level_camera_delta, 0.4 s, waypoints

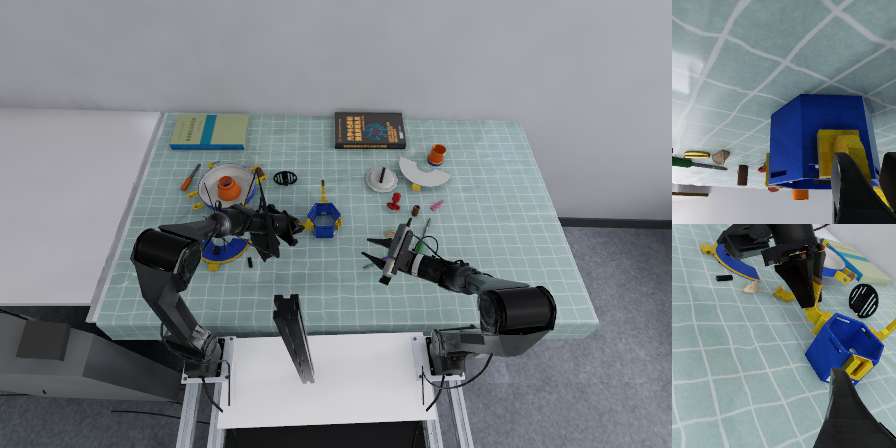R 101 814 425, -81 30 51, 39 -38 84, 31. L -97 893 538, 58 72 37, -54 0 84, 19. Camera 968, 1 85 52, 100 -2 0

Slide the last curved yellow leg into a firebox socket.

R500500500500500500501 L471449480501501499501
